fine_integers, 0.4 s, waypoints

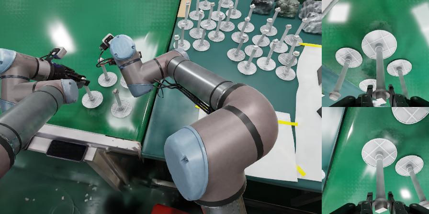R 688 202 170, 59 17 -79, -29 96 -1, 28. L 578 361 174, 40 -47 -79, 76 65 -1, 28. Camera 9 8 880, 53 4 -85, 2 -100 -4
68776,20152,16985,-3655,24632,1135,2789,57829,36078,17396,10458,22947,-3660,2850

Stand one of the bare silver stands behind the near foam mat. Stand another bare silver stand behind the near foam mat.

68810,20058,17724,-3494,24606,1227,17,57823,36076,18035,10427,22897,-3650,18
